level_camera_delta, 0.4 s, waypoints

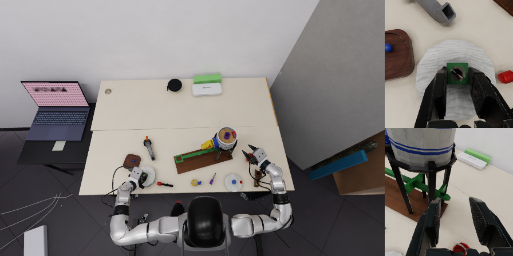R 262 920 328, -57 29 77, 76 -17 63, 37. L -279 1061 229, 30 73 61, 90 -1 -43, 25. Camera 1116, -1 90 44, 100 1 0

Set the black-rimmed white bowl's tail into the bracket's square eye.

R461506463479481518493 L513455507508507503487
